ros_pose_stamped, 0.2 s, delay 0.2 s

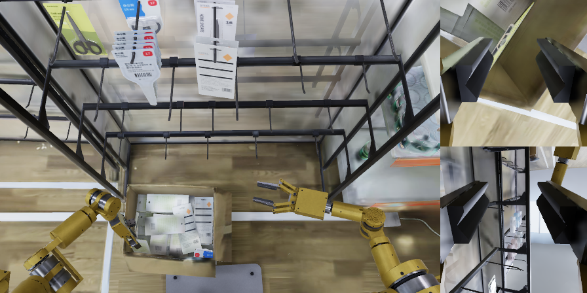R 372 -180 620, 31 93 -20, -95 32 3, 43. L 271 308 288, -28 -17 -94, -83 -44 33, 39. Camera 68 -50 1909, 35 -1 -94, -5 -100 -1
right_pose: {position: {x: 0.3720, y: -0.1802, z: 0.6205}, orientation: {x: -0.445, y: 0.636, z: 0.375, w: 0.507}}
right_gripper: {position: 0.0435}
left_pose: {position: {x: 0.2714, y: 0.3081, z: 0.2876}, orientation: {x: 0.846, y: -0.507, z: -0.078, w: 0.149}}
left_gripper: {position: 0.0390}

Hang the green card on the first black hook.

right_pose: {position: {x: 0.3721, y: -0.1802, z: 0.6204}, orientation: {x: -0.445, y: 0.636, z: 0.375, w: 0.507}}
right_gripper: {position: 0.0447}
left_pose: {position: {x: 0.2682, y: 0.3083, z: 0.2867}, orientation: {x: 0.804, y: -0.576, z: -0.074, w: 0.129}}
left_gripper: {position: 0.0382}
